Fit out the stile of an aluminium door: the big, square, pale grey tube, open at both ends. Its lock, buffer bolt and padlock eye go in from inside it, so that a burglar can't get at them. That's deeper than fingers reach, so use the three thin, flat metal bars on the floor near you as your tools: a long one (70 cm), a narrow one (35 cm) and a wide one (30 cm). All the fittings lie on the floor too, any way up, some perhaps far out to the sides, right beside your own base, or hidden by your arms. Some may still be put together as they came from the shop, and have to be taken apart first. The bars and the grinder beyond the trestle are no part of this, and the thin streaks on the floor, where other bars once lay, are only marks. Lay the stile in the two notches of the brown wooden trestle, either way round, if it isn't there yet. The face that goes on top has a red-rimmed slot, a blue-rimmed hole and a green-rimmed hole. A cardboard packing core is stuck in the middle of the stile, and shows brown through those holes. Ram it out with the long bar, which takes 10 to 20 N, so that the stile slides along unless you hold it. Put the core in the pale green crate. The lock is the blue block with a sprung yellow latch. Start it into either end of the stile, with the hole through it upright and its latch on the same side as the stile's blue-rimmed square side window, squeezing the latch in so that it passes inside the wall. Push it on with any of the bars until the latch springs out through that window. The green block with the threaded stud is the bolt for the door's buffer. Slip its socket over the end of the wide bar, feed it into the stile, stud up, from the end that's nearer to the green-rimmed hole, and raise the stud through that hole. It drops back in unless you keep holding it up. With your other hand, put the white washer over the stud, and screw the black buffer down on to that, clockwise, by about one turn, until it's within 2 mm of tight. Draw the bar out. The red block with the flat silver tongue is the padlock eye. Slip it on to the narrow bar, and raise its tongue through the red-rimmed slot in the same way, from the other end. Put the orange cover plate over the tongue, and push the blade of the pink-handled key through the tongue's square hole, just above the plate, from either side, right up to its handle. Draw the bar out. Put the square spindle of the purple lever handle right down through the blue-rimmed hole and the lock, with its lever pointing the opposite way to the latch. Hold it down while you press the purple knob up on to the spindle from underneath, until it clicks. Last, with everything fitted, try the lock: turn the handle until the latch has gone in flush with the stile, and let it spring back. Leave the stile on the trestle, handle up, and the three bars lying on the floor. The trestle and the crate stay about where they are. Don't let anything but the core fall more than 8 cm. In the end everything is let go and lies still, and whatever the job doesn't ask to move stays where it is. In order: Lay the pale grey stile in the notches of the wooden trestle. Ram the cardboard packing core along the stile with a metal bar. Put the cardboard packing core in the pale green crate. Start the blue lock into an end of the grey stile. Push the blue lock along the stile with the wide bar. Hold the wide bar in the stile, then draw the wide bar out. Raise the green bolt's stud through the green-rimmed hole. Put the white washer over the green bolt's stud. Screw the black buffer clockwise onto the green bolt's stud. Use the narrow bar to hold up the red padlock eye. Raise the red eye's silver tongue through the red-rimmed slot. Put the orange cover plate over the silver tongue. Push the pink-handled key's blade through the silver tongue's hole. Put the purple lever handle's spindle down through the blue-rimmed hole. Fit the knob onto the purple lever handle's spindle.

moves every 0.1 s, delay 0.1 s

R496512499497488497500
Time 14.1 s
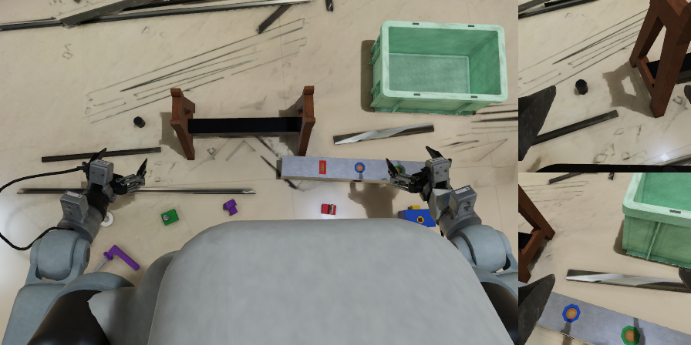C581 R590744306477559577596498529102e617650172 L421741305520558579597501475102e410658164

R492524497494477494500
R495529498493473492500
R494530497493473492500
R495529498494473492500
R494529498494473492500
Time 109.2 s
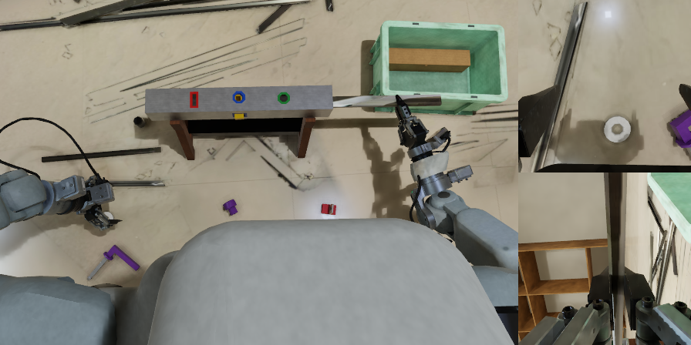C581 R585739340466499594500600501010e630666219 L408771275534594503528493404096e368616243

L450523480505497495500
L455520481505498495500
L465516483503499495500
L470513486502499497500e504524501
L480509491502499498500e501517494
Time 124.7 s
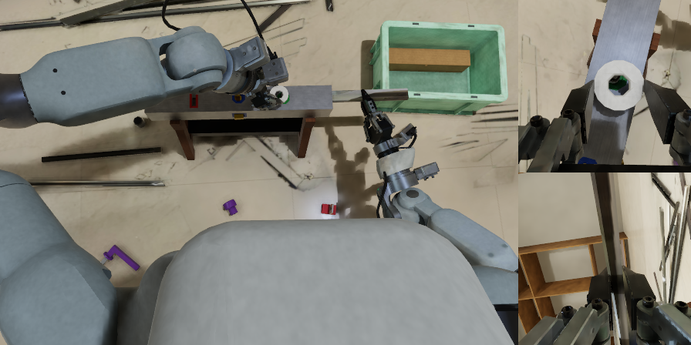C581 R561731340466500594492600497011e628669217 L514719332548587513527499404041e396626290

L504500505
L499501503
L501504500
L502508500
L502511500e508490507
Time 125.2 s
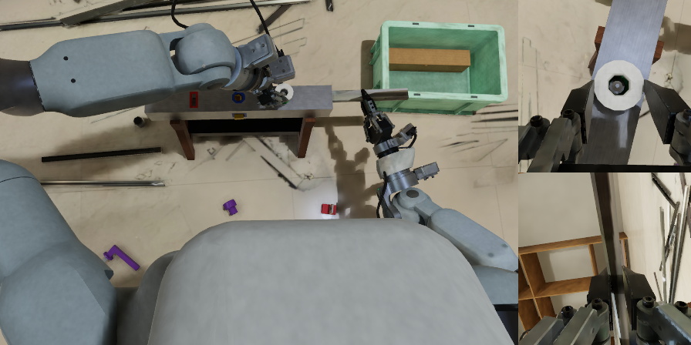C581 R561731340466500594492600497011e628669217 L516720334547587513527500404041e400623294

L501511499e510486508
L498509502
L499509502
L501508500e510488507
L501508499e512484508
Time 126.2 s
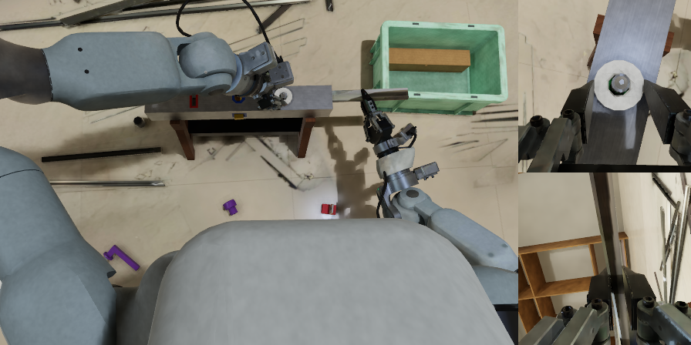C581 R561730340466500594492600497011e628669217 L516727334547587513527500404041e405616299

hold
hold
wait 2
L501501500500500500516
L500501500500500500516
L500500500500500500514
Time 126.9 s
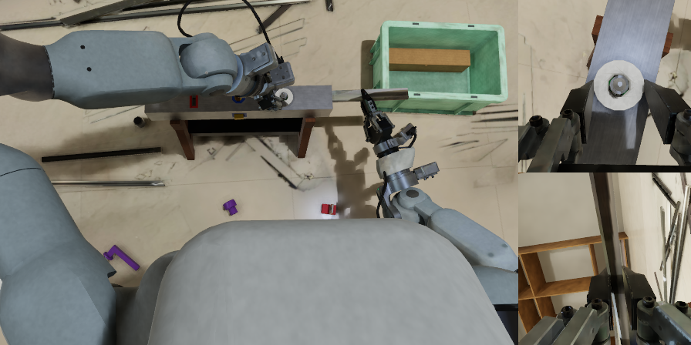C581 R561730340466500594492600497011e628669217 L516727334547587513527500404042e407614299

L500500500500500500505
hold
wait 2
L499480501
L498461501
L473462507503507505526
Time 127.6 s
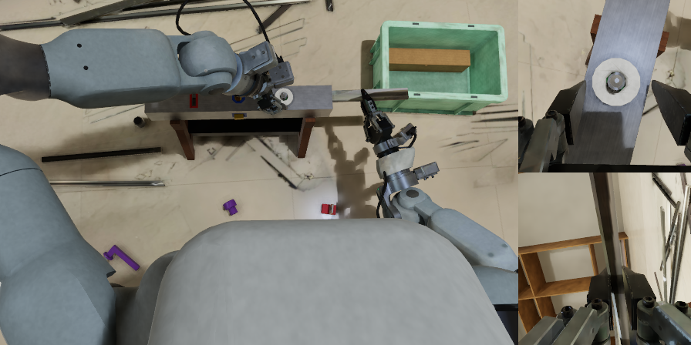C581 R561730340466500594492600497011e628669217 L515723333547588512527499404056e405611298

L447477510504513510526e487452484
L432488514504513513518e488453482
L430491515505514513505
L430495513504514512500
L430498512504513511500
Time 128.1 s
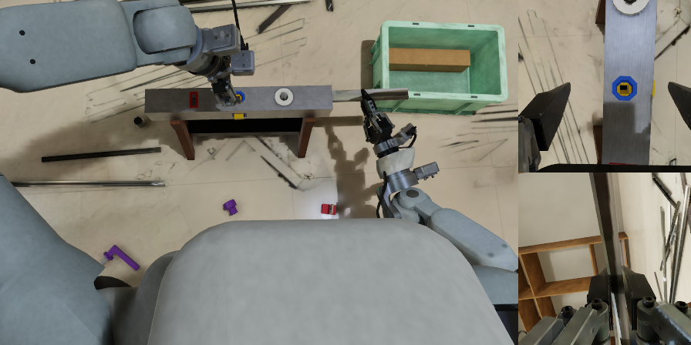C581 R561730340466500594492600497011e628669217 L488714336532594508502508400081e399593290

L430502510504513511500
L431505507504512511500
L432509505504512511500
L432512503503513511500
L433517501503513510500e480508483
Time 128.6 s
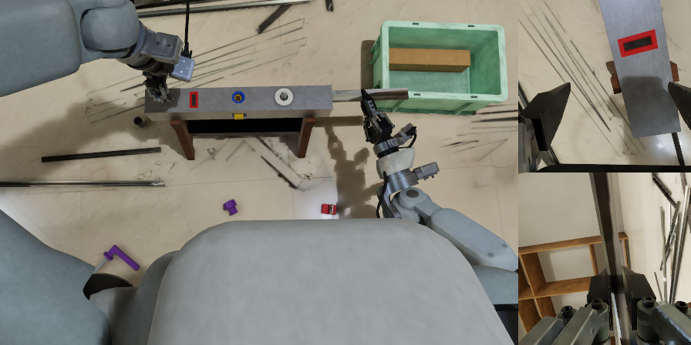C581 R561730340466500594492600497011e628669217 L456716338516598508476512404081e394585282

L434520501503513510500e478513482
L439529497502513509500
L441534496503514509500
L445543493502515508500
L450549492501516508500
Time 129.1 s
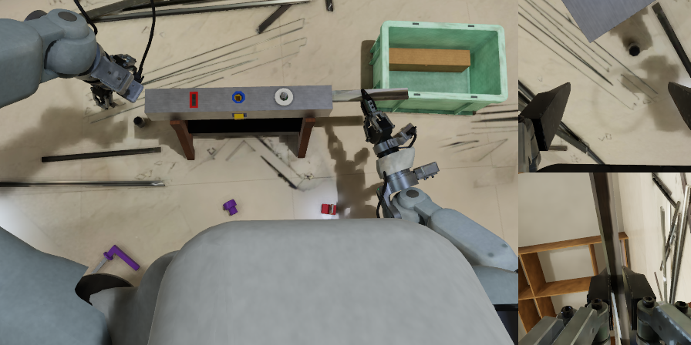C581 R561730340466500594492600497011e628669217 L421730338499599513446511417081e387590276

L460557493501518508500e501530513
L469562493500520508500e506536519
L486563494499520506500
L498561497498520505500
L506553499498518503500
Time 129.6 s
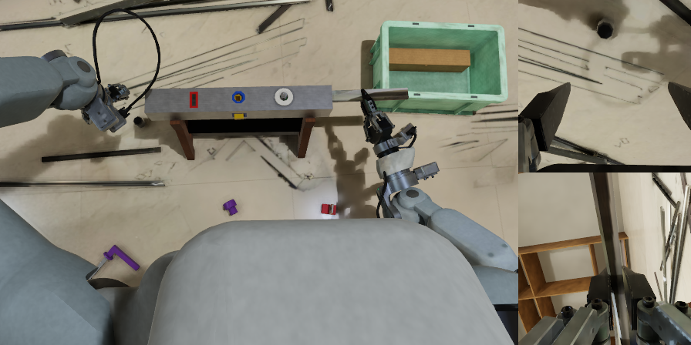C581 R561730340466500594492600497011e628669217 L407755336492598517421504438081e390603284

L509545500499515502500e518535518
L509534501499512502500e513529511
L510528500499509501500
L507518502499506501500
L503512500499504501500
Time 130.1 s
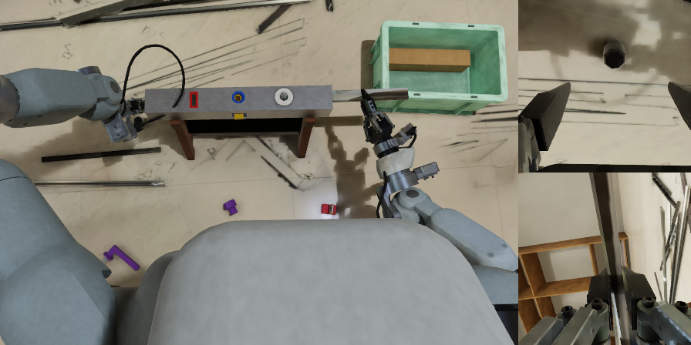C581 R561730340466500594492600497011e628669217 L412777336493598516407500462081e399618294

L501505501
L500502500
hold
hold
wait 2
L500515501500497500470
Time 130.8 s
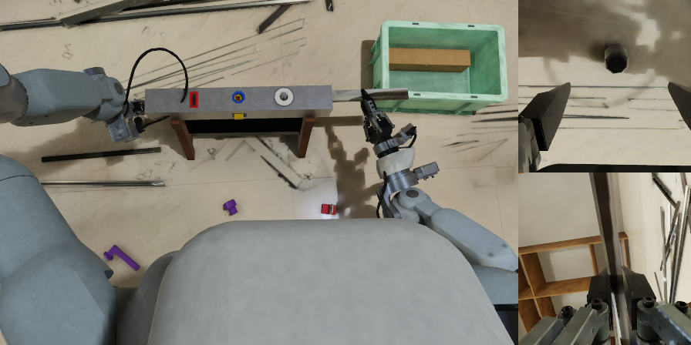C581 R561730340466500594492600497011e628669217 L412779337493598516407499464081e401621295

L499526502500494500470
L498527501500494500479
L497518502500495500494
L497514504
L498513504
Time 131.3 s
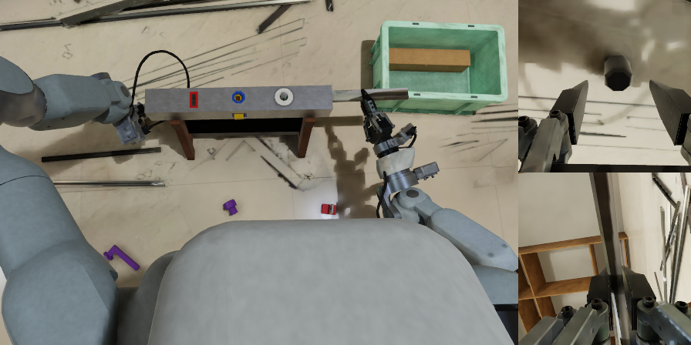C581 R561730340466500594492600497011e628669217 L412788337492599515410499457052e404630296

L498512502
L498510501
L499508501
L499508501
L499508501500499500500
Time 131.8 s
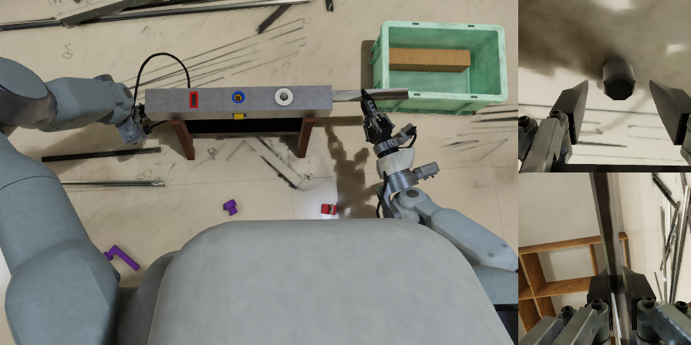C581 R561730340466500594492600497011e628669217 L412794338492599515410499457052e406635296

L499507501
L500505501
L500503500500499500460
L500501500500499500460e497503497
L500500500500500500460
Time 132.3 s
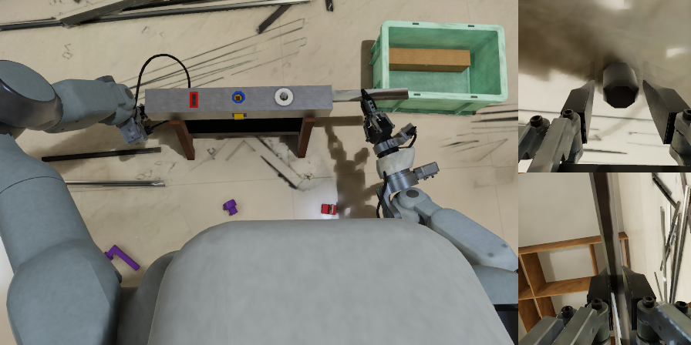C581 R561730340466500594492600497011e628669217 L412796339492599515410499456034e407637296

L498500500500500500475
L497500499500499500474
L498500499500499500474
L498500499
L498500499
L498500499
L498500499
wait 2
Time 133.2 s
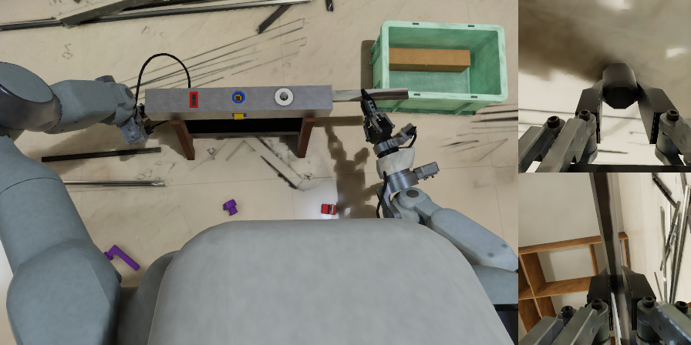C581 R561730340466500594492600497011e628669217 L412796339492599515410500456027e406636296

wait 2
L500482500
L500463501
L499445512498498494490
L499438519496497490490
L500435525498495490490
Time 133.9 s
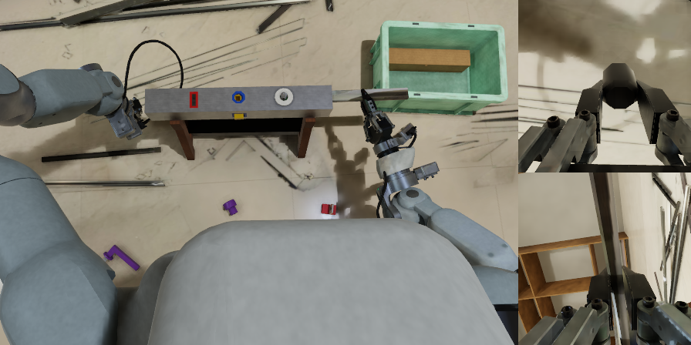C581 R561730340466500594492600497011e628669217 L411781339497599511411503454027e399625293

L507435523500495491490e472466477
L517437520502496492490e472471474
L526439519504495492490
L539443515505496493490
L543446511506496495490
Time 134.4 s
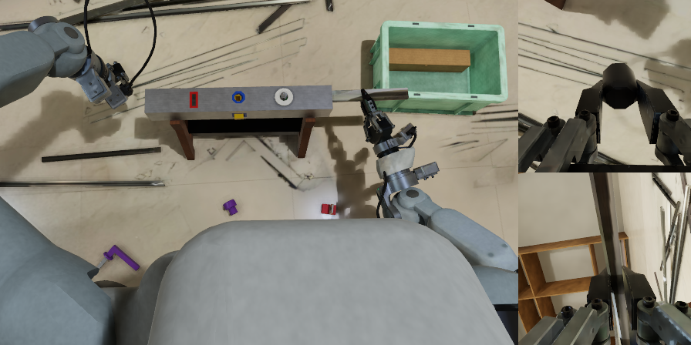C581 R561730340466500594492600497011e628669217 L416750349510599513418515445027e388609283

L551453505506496497490
L555458502506497499490e496490493
L561464497505498500490e502495501
L564468495504497500490
L566473492502498501490
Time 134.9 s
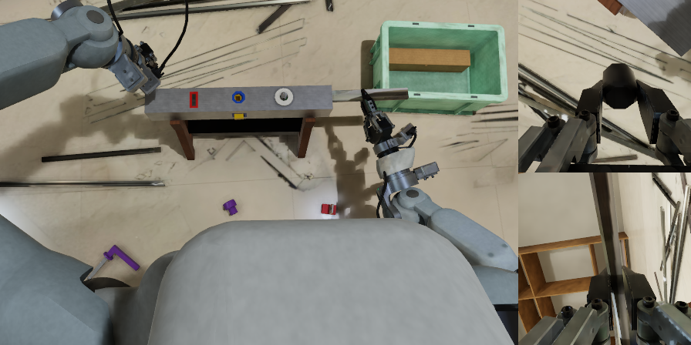C581 R561730340466500594492600497011e628669217 L441730351509597524424522439027e387602280

L566476491502498502490
L565480489501498504490e532500529
L565483486499498504490e538504532
L567488484498498504490
L566490484497498505490
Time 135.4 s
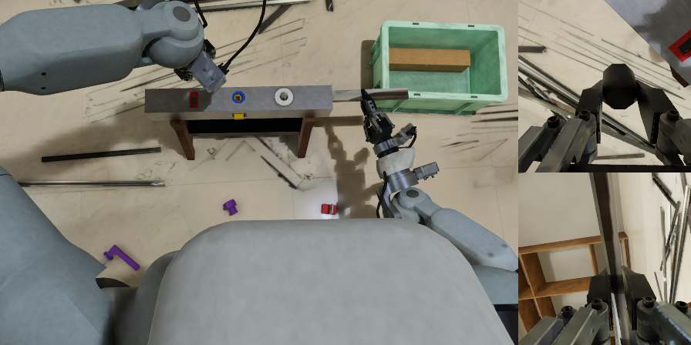C581 R561730340466500594492600497011e628669217 L469720348502597525427518434027e399600293

L562493485496498505490
L557494487496498505490
L548496489496498505490
L542497491497498504490e544510514
L533498494497498503490e533511509
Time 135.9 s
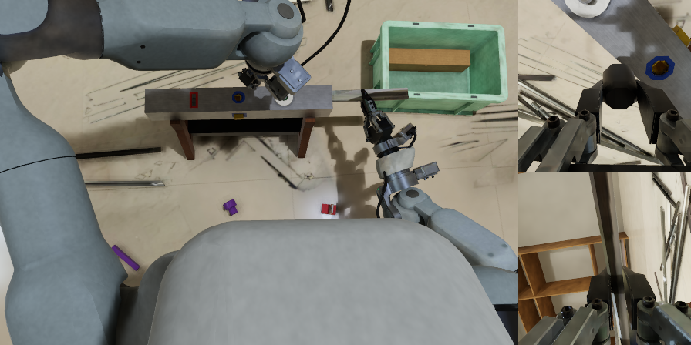C581 R561730340466500594492600497011e628669217 L499717340492598516428505430027e428600308

L528499494497499502490
L518499498
L512499499500499501490
L505500499
L503500500
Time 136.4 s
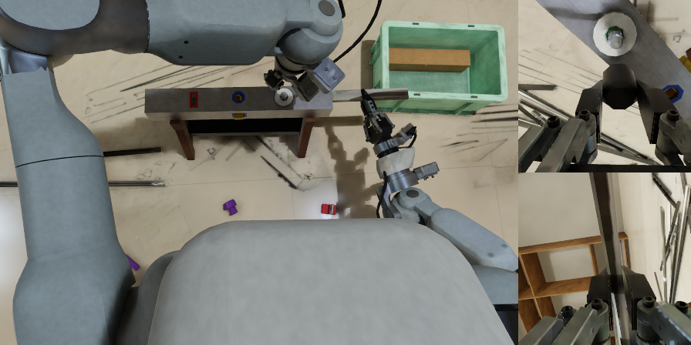C581 R561730340466500594492600497011e628669217 L510716338487598512430500428027e440603312

hold
hold
L507501494
L514503487
L512503489
L507506493
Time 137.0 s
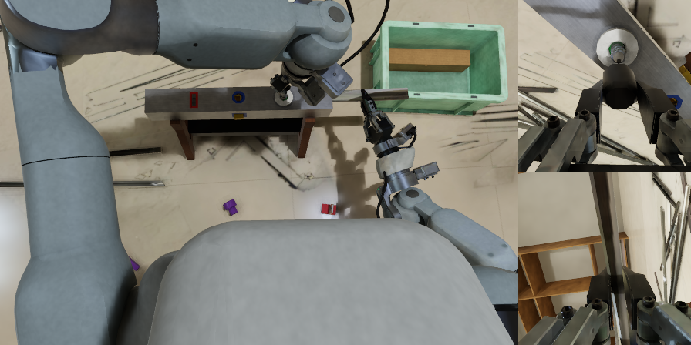C581 R561730340466500594492600497011e628669217 L514717335487598512431500428027e443604312

L505509495
L504513496
L501513499
L500509501
L501504501
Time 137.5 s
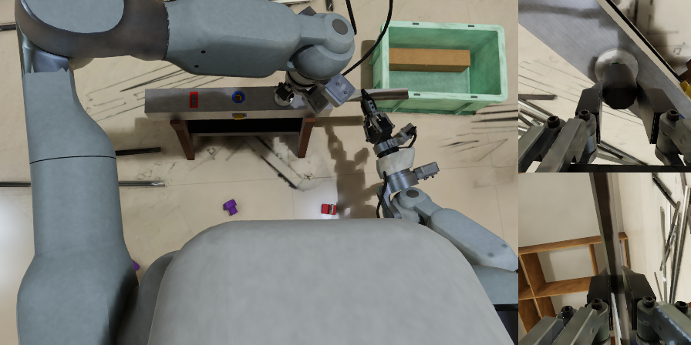C581 R561730340466500594492600497011e628669217 L516721333487598512430500428027e445607313

L501502500
L501502500500508500490
L501502500500517500490
L500500501500520500490e492500499
L500499501501520500490e490503499
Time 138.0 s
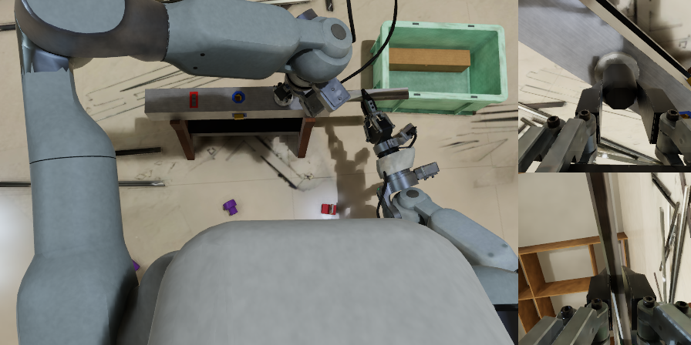C581 R561730340466500594492600497011e628669217 L516722333489598513420499440027e444606313

L501500500500519499490
L501501499500519499490
L500500500500520500490
L500499500500520500490e490503499
L500499501501519500490e487507499
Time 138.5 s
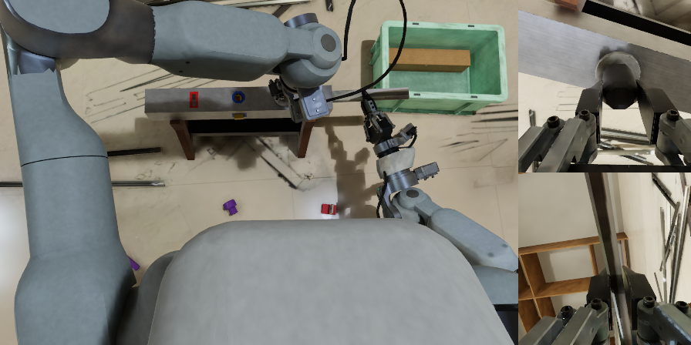C581 R561730340466500594492600497012e628669217 L516722333494599516405499469027e441606312

L500501498500519500490
L501501498500520500490
L500500500500519499490
L500500500500519499490e487506498
L500500501500520500490e487509498
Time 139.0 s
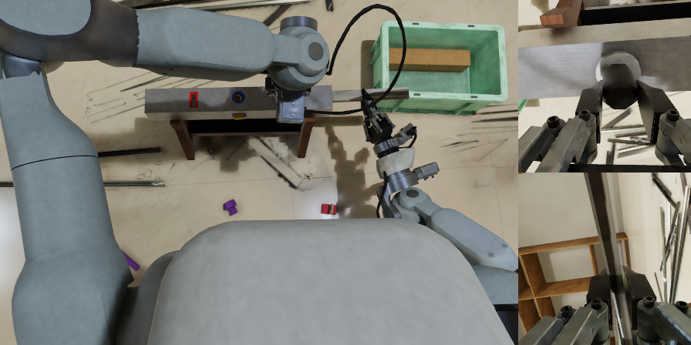C581 R561730340466500594492600497012e628669217 L516722333500598518400499504027e436606311

L501500498499519500490
L501500499500519500490
L500499500500519500490
L500499501500519500490e489504498
L500499501500519499490e489505498
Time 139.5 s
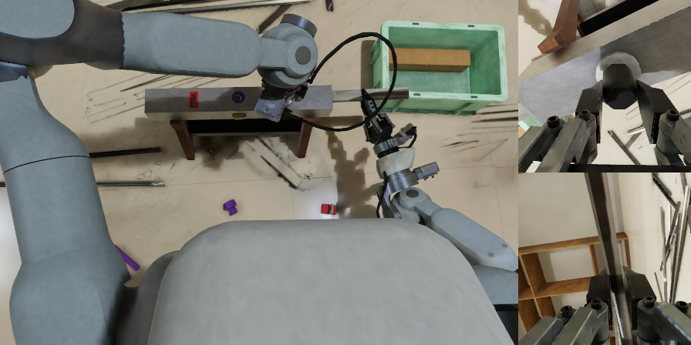C581 R561730340466500594492600497012e628669217 L515723333506599516410499543027e431607310

L501500499500519499490
L501499499500519500490
L501499500500519500490
L500499501500519500490
L500500501500519500490e503483499
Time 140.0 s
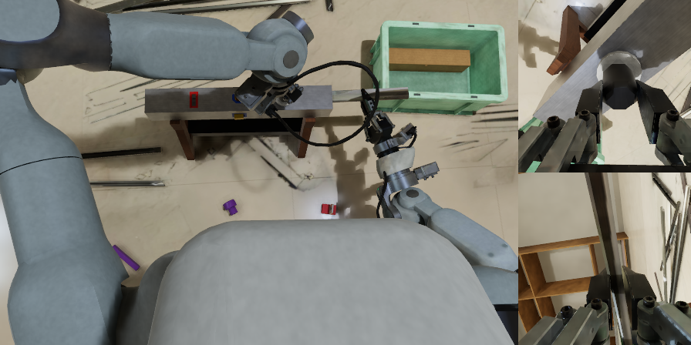C581 R561730340466500594492600497012e628669217 L515723333512598513431499573027e427607309

L500500501500519500490e510472499
L499499501500519500490
L499499501500519500490
L499499501500519501490e514477499
L499499501500519501490e518475499
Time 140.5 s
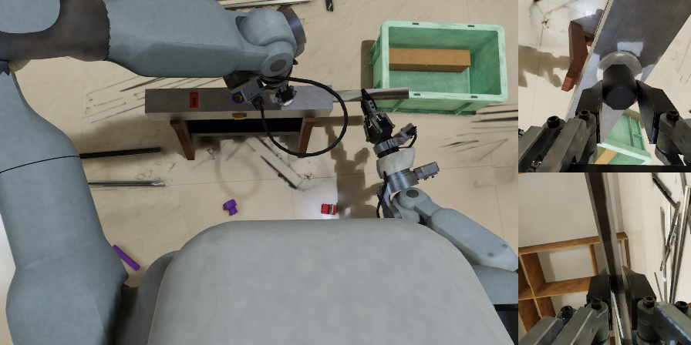C581 R561730340466500594492600497012e628669217 L515723333517598507461500592027e430599309

L499499502501519500490
L499499502501519500490
L500499501500519501490e520479498
L500499501500519501490e522480497
L500499502501520500490
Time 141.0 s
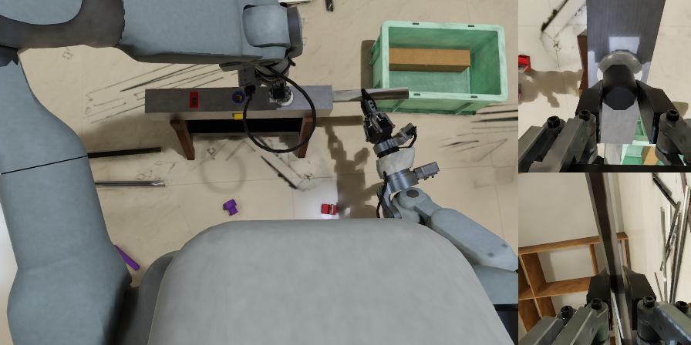C581 R561730340466500594492600497012e628669217 L515723333518598501496500600027e438590308

L500499502500519500490
L500499502500519500490
L500499502500519500490
L500499502501519500490e498508502
L500499502501519501490e494512504
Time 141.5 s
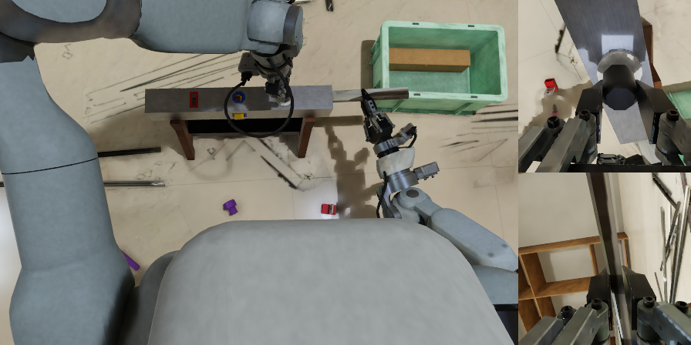C581 R561730340466500594492600497011e628669217 L515723333517598495533499594027e444586308

L502500500499518500490
L502500501500519500490
L501501501500519500490e500509503
L500500501500519500490e496513504
L502500501500518499490
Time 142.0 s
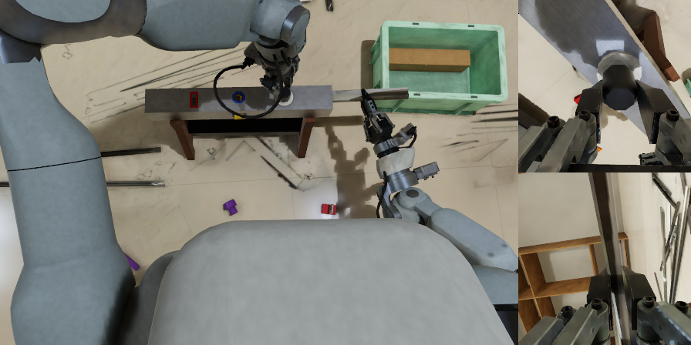C581 R561730340466500594492600497011e628669217 L515723333513599489564500577027e444590309

L501500501500519500490
L501500501500520500490e500512503
L501500501500519500490e497514503
L502501500499518499490
L501501501500519500490
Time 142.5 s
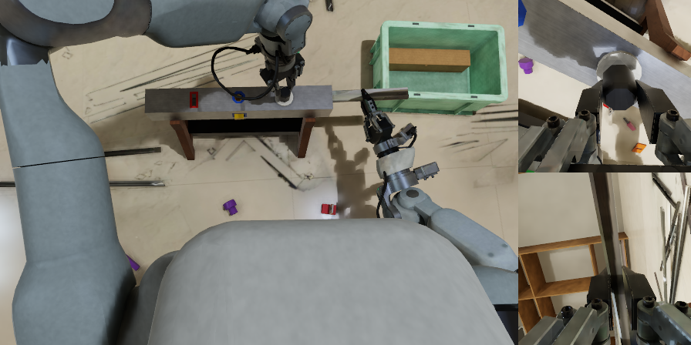C581 R561730340466500594492600497011e628669217 L515723333509598485587499549027e444595311

L501501501501519500490
L501500500500519500490
L500500500500519501490
L500501501500519501490
L500501501500519500490
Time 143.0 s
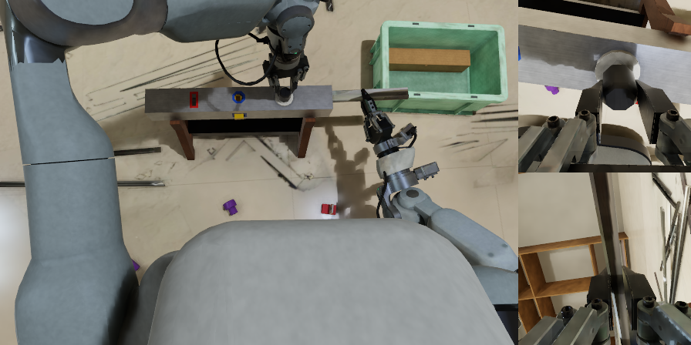C581 R561730340466500594492600497011e628669217 L515723333503598483599499515027e448595311

L500497501500511500490
L501493500
L500494500
L501496501e497501500
L501497501e497502500
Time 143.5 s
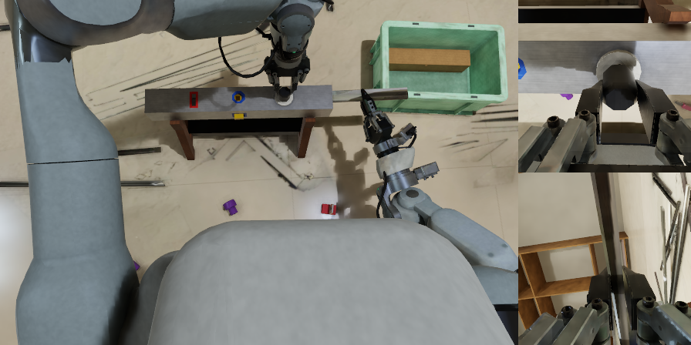C581 R561730340466500594492600497011e628669217 L515722333501598482600500502027e450595311

L502498501
L502498501
L501498501
L501498501
L501498501
L501498501
L501498501
L501498501
L501499501
hold
L501502501
L501505500
L501505500501500500518
L500503500500500500518
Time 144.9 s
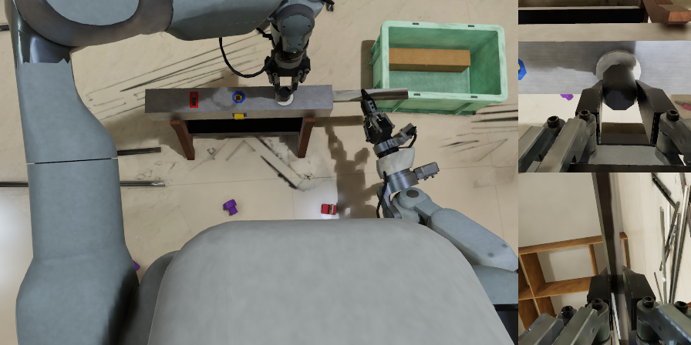C581 R561730340466500594492600497011e628669217 L515722333501598482600500502027e449596311

L500502500500500500516
L499502499500500500506
L499502499
L498502499
L498502500
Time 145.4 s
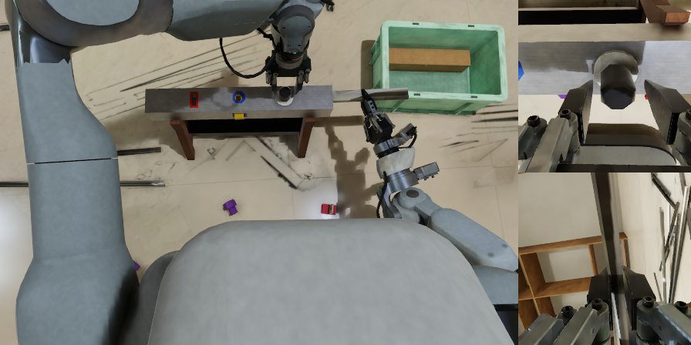C581 R561731340466500594492600497011e628669217 L516722333501598483600499502044e449596311

L498502500
L498502500500485501500
L498502500500470501500
L496502500500466501500
L496502499500466501500
L497502498499466500500
L498501497499466500500
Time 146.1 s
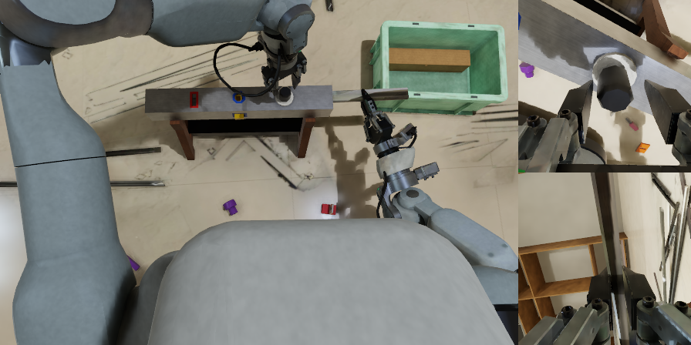C581 R561731340466500594492600497011e628669217 L516722334510599486584499554044e442597311

L498502497500466500500e473516499
L498503495499467500500e472521499
L500504492498467499500
L500503494499467500500
L499503494499466500500
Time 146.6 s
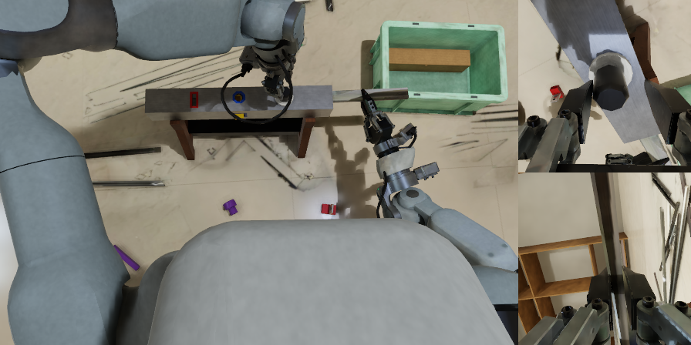C581 R561730340466500594492600497011e628669217 L515722335517598496534498594044e431602309

L500503494499466500500e501490499
L501503493499467500500e519464499
L494502500501465503500e521464499
L491503502501462503500e510483499
L491504500500461503500
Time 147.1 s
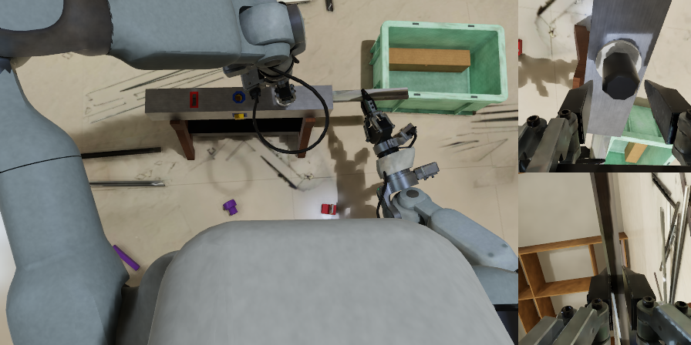C581 R561730340466500594492600497011e628669217 L517722334519598505473500596044e431598309

L494503497500462502500
L498503495499464500500e511496501
L499503496499467500500e513497502
L497502500501467502500
L499503498500466501500
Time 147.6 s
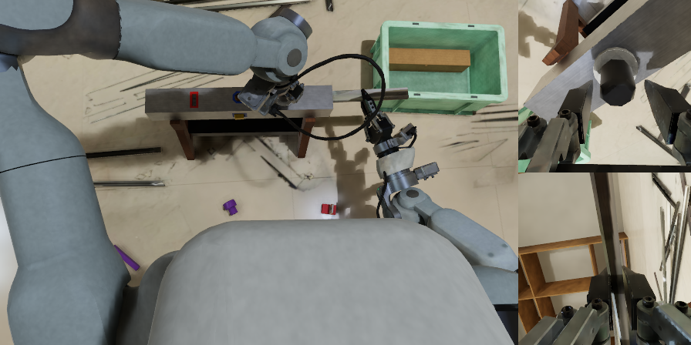C581 R561730340466500594492600497011e628669217 L515722334510598515417500556044e434598309

L501504495499467501500e502524505
L500503497499467501500e499531505
L502503496499466499500
L502503498500466499500
L502503498500466500500
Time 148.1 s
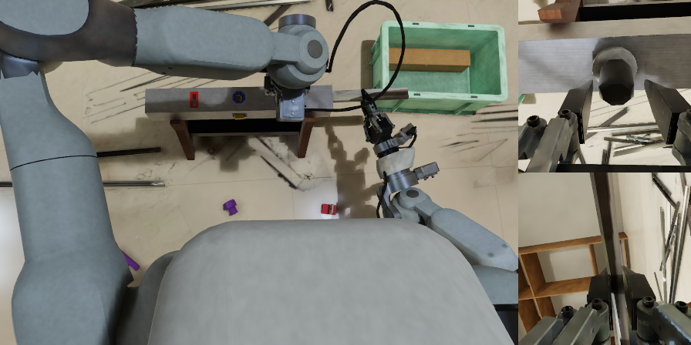C581 R561730340466500594492600497011e628669217 L515722334499598518400500495044e436607311

L501503498499466500500e507524503
L501503499499466500500e507524502
L502504497499465500500
L502503499500466500500
L501503499500481500500
